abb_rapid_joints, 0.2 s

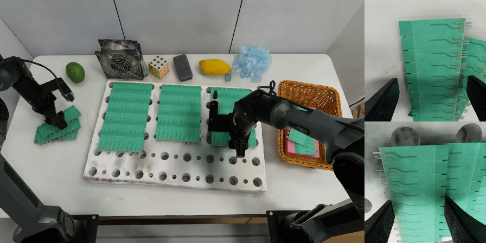R joints 30 97 -50 -4 43 -55, 265 -166 55, 9 -1 -100, 99 -7 9, 60. L joints 20 124 -85 -2 64 65, 359 418 27, -13 -9 -99, -72 -68 15, 80. Camera -17 2 730, 45 -1 -89, -2 -100 0
T_ROB_R: MoveAbsJ [30.0,97.1,-50.4,-4.3,42.9,-54.8], vmax, fine, tool0;
T_ROB_R: g_MoveTo 59.8;
T_ROB_L: MoveAbsJ [20.0,124.4,-85.4,-1.6,64.1,65.0], vmax, fine, tool0;
T_ROB_L: g_MoveTo 79.9;

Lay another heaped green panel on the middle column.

T_ROB_R: MoveAbsJ [29.6,97.2,-50.5,-4.4,42.4,-54.3], vmax, fine, tool0;
T_ROB_R: g_MoveTo 54.3;
T_ROB_L: MoveAbsJ [19.7,125.1,-85.3,-1.4,63.8,64.8], vmax, fine, tool0;
T_ROB_L: g_MoveTo 71.6;
